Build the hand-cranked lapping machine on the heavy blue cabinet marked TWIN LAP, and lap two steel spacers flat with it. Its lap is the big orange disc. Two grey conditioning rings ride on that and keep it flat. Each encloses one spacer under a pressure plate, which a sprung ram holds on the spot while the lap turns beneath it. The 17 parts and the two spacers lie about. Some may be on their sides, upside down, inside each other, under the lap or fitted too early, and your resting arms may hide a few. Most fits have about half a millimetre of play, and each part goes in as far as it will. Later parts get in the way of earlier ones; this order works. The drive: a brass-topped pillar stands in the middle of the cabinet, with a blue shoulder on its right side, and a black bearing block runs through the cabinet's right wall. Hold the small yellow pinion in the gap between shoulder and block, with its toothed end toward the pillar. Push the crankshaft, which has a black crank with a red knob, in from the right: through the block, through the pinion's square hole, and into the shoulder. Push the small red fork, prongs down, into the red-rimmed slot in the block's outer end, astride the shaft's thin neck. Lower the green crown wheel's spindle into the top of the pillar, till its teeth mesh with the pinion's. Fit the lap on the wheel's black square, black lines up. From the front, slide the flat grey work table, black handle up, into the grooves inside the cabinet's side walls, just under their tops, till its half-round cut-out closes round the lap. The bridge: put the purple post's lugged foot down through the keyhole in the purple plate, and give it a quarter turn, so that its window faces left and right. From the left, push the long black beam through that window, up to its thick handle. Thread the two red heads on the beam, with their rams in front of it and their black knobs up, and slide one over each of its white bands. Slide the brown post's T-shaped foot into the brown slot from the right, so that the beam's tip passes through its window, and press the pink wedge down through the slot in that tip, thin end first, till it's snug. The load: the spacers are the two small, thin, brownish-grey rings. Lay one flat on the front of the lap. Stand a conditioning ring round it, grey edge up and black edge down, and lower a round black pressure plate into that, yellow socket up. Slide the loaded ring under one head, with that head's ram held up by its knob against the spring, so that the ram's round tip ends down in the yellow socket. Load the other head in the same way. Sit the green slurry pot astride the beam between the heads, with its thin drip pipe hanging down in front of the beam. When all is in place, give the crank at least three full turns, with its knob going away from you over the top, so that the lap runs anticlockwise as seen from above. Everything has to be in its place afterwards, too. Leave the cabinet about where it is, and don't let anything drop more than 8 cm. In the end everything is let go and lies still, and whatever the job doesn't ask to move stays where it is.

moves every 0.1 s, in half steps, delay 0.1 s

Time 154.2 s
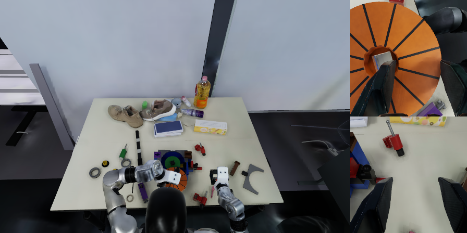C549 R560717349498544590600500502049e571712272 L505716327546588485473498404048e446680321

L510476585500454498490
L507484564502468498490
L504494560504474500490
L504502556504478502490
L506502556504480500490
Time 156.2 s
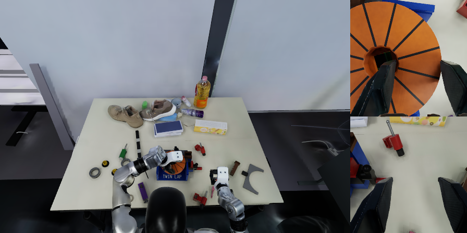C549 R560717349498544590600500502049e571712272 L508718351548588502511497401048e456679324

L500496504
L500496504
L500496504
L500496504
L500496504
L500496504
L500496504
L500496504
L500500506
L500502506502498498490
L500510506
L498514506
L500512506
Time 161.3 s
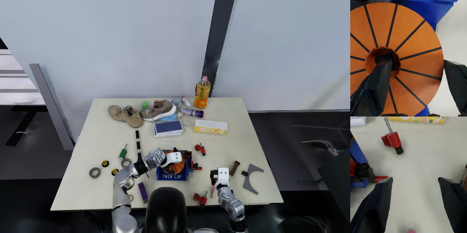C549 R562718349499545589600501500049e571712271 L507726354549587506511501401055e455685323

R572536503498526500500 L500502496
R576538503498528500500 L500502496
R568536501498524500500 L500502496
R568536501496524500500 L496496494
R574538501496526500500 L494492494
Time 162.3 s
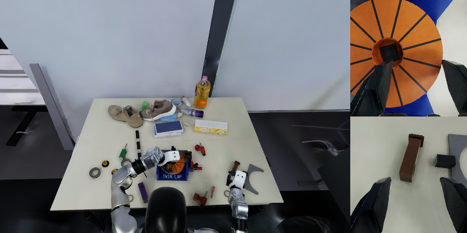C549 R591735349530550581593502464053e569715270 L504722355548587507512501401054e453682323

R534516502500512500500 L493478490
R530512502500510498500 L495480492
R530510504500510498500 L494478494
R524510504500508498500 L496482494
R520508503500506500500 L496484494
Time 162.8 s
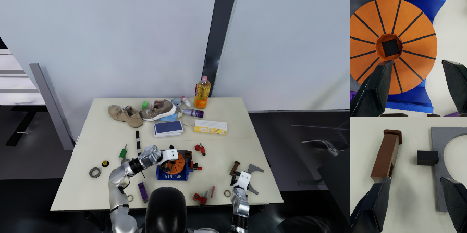C549 R599739349538552577589501455053e569715272 L502718354549587506511501401054e451680323

R514504503 L498488494
R512502503500504498500 L500492494
R512500505502504498500 L500494496
R514502505502506498500 L500494496
R512502503 L500494496
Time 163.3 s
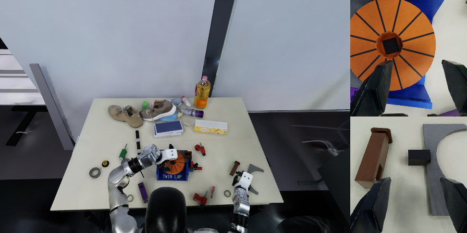C549 R602741349540552575588502452053e569715273 L502717354549587506511501401054e451679322

R506500504 L502494496
R502496504 L502494496
R500492506 L502494496
R498494506 L502494496
R498492506 L502494496
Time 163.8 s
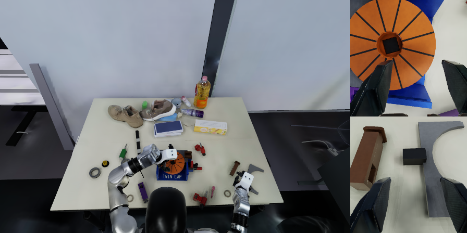C549 R603742349542553574587502450053e569715274 L502717354549587506511501401054e451679322

R500494504 L502494496
R500492504 L502496498
R500492506 L502496498
R500494504
R500494504
R498492504
R498494504
R498494504
R498494504
R498494504
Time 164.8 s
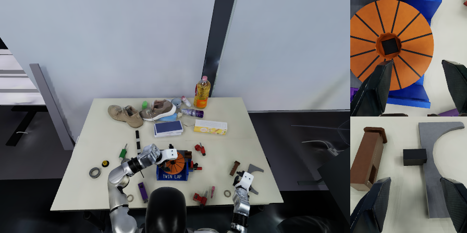C549 R603742349542552574587502450053e569715274 L502716353549587506511500401054e451679322

R498494504
R503496512
R509498517502498496500
R520506527
R526514530500498494500
R526520530
R524524526
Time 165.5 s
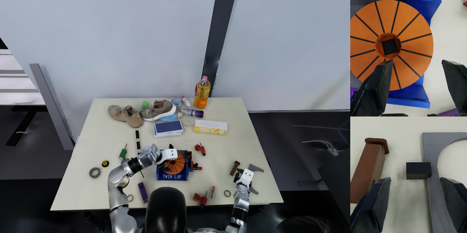C549 R606742355541550576588501452053e569714279 L502716353549587505511500401054e451679322

R517518519
R513516511
R506510506
R502506504
R498502502500498500460
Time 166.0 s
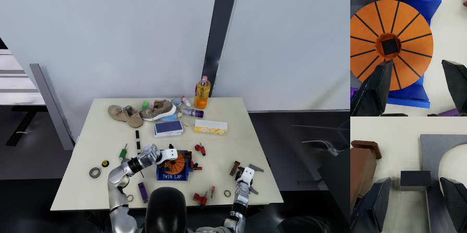C549 R609745358542550575587499451053e568712284 L502716353549587505511500401054e451679322

R496502502500498500460
R496502502500498500460
R498502500498498500469
R498502500498498500469
R498502500498500500469
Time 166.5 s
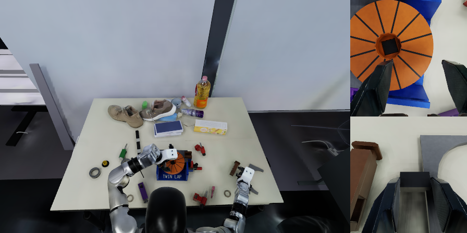C549 R609745358542550576588499452031e568712284 L502716353549587505511500401054e451679322

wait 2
R498496500
R498490500
R496478502
R500464502
R502454502
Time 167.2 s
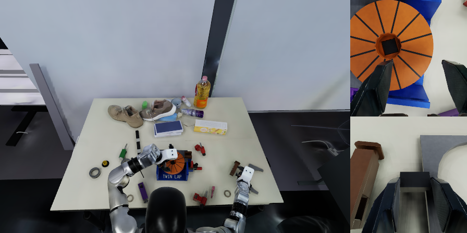C549 R609744358542551575588498452031e569712284 L502716353549587505511500401054e451679322

R502452500
R498464500
R500472500
R500484500
R504488500
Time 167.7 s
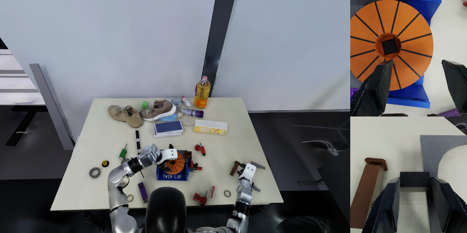C549 R608737358542551575588498452031e570710284 L502716353549587505511500401054e451679322

R502492502
R502494502
R502494502
R502494502
R502494502
R502494502
R502494502
R502494502
R502496502
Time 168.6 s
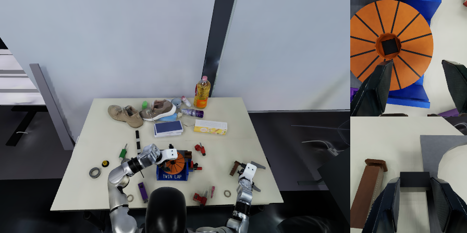C549 R609736358542551575588498452031e571709284 L502716353549587505511500401054e451679322

hold
hold
hold
hold
L488496501
L476492502
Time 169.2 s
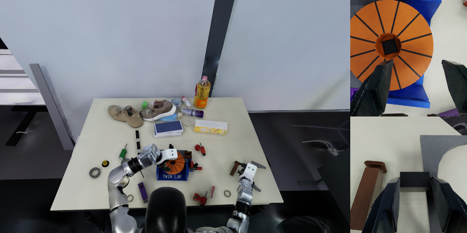C549 R609736358542551575588498452031e571709284 L502716353549587506511500401054e450678322

L452484501
L438480498
L454486495
L454486495
L442484498
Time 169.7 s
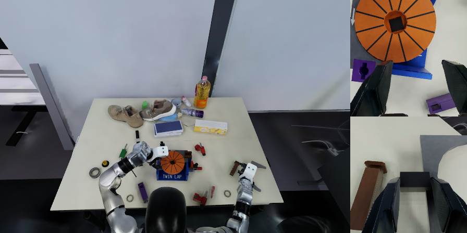C549 R609736358542551575588498452031e571709284 L491712354550586506512499401054e443676319

L430480501
L452488499
L462492499
L464494501
L460494503
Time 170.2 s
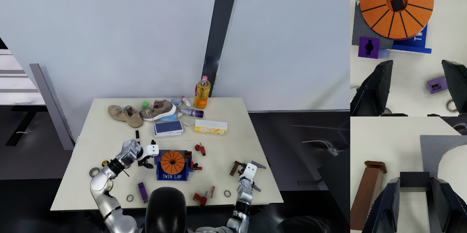C549 R609736358542551575588498452031e571709284 L481708353550586505511500401054e437674315

L468496502
L472498502
L476500502
L480502501
L480502501e493486490
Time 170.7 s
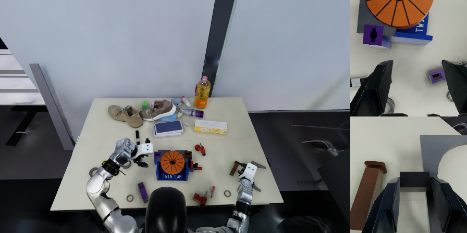C549 R609736358542551575588498452031e571709284 L475706354550586505510500401054e435673313

L478502502e493484490
L480502499
L488506499
L494504498
hold
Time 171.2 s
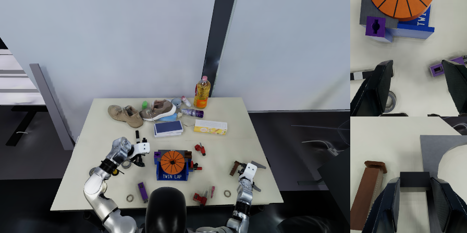C549 R609736358542551575588498452031e571709284 L471705354549587506511501401054e433671311

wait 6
R492496503500496500490
R484492505500492498490
R467486510498480496490
R453484511496474496490
R435482513494464494490
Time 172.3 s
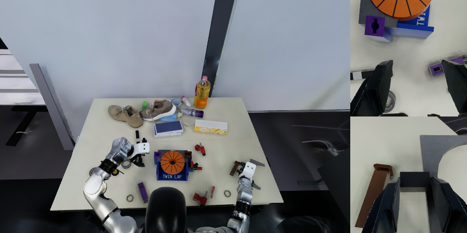C549 R606733360538549578591497458031e571709283 L471705354549587506511500401054e433671311

R423478514492460495490
R418476510492456495490
R414482504492456495490 Le502488496
R416480498492454495490 L492500503504500500500e495488490
R413482494492454495490 L486502505508500499500
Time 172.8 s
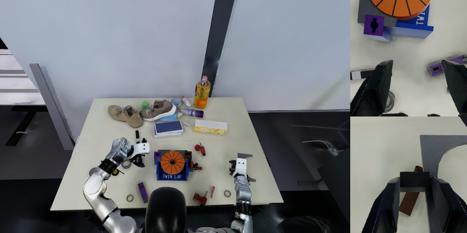C549 R593727362519551584598491483031e574705282 L471705354549587505511500401054e433670311

R417482488492456495490 L473504510518500497500
R415484484492456497490 L465504513526502494500
R416484480492456495490 L459502513535504491500
R418484478492456495490 L463498515543508491500
R418484478492456495490 L473496510547510489500
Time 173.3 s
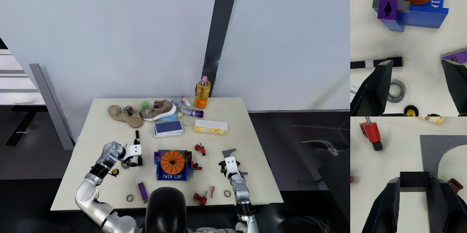C549 R573721360490555583597485522031e577700280 L461707356551584520514515402054e427671304

R418486476490458497490 L486496507547510489500
R418482478492458497490 L500492500549508488495
R420482478492458495490 L510492495549508488495
R420482478492458495490 L521492488547508489494
R422484478492458495490 L525496486547508487500
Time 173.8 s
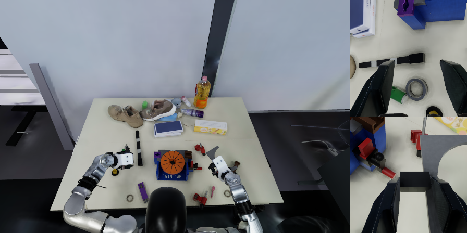C549 R555715356466560573583482553031e578694281 L456708357557569546513547413049e421671292

R422486476490458495490 L527500482545508489494
R424488475490458495490 L529502480545508491500
R426488473489458493490 L530502478545508491494
R430490473489460493490 L528502478545506489500
R430490471489460493490 L526504478543506489495
